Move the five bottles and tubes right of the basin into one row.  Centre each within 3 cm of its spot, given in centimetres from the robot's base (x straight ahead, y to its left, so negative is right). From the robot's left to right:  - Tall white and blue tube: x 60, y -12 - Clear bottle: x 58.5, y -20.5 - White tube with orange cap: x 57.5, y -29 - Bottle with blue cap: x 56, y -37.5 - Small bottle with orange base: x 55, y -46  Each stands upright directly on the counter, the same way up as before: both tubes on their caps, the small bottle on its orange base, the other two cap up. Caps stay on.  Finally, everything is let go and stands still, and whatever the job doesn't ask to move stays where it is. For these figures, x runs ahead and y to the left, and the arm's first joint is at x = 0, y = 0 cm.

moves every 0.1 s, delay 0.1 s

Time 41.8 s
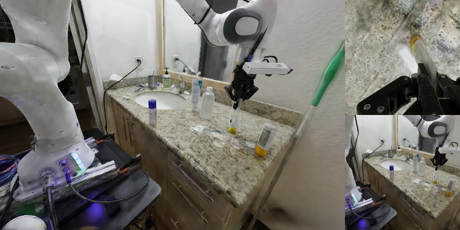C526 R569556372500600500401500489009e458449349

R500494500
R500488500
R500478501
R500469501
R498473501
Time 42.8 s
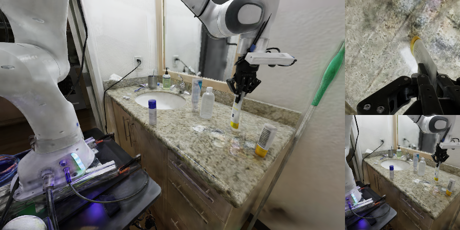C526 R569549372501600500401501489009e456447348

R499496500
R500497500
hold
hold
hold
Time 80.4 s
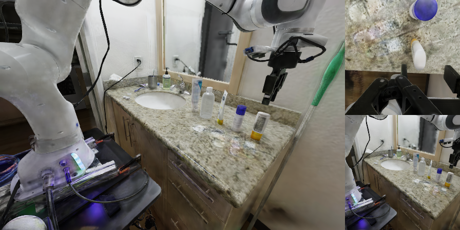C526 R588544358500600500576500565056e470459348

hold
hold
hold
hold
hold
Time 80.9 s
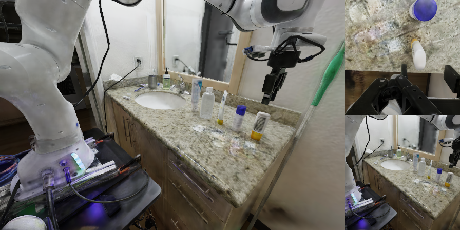C526 R588543358500600499577501564056e470459348

hold
hold
hold
hold
hold
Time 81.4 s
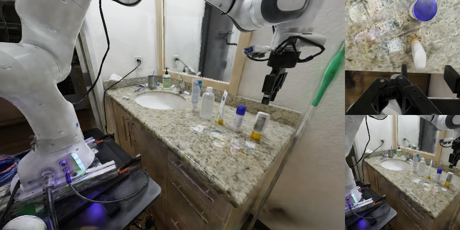C526 R588544358500600499577501564056e470459348

hold
hold
hold
hold
hold
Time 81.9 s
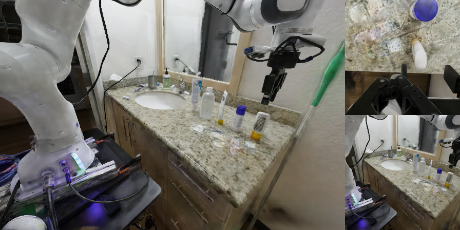C526 R588544358499600499577501564056e470459348

done
